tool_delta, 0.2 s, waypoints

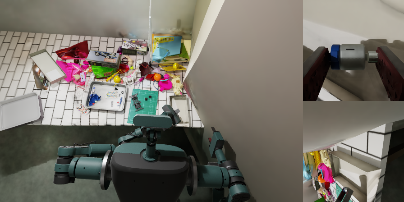R 427 1150 176, 5 65 76, -4 76 -65, 86. L 207 1253 347, 44 85 27, 54 -1 -84, 37. Camera 1324, 1 94 34, 100 -1 0

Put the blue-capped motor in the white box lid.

R500500500500500500500 L507533506492500514463
